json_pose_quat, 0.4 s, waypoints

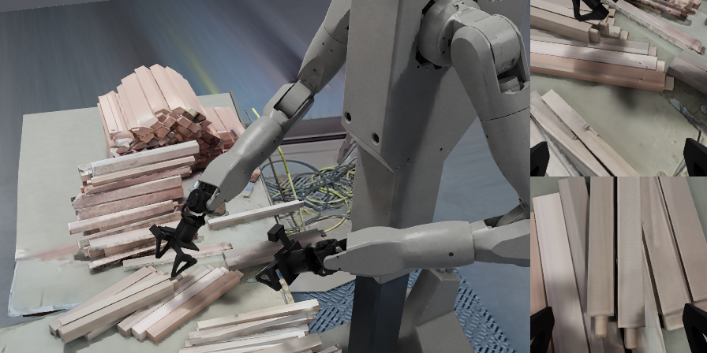R 617 -200 117, 61 8 -79, 13 -99 0, 89. L 416 38 214, 41 -71 -58, -87 -50 0, 90. Base. Camera 974 1095 1315, -38 -73 -56, -89 46 0
{"right": {"position": [0.617, -0.200, 0.117], "rotation": [0.019, -0.944, -0.062, -0.323], "gripper": 0.089}, "left": {"position": [0.416, 0.038, 0.214], "rotation": [0.229, 0.768, -0.445, 0.399], "gripper": 0.090}, "base": [0.000, 0.000, 0.000]}

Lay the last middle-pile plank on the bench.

{"right": {"position": [0.658, -0.190, 0.098], "rotation": [0.023, -0.941, -0.058, -0.331], "gripper": 0.090}}
